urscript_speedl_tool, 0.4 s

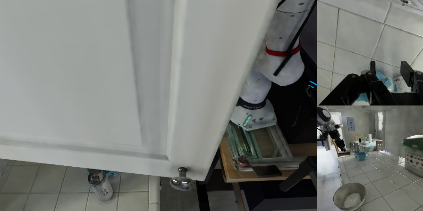R -56 691 376, -31 95 6, 28 16 -95, 40. Camera 819, 0 75 66, 100 0 0

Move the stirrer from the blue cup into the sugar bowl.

speedl(in_tool([-0.075, -0.051, 0.001, -0.15, 0.08, 0.00]), a=5)
rq_move(134)
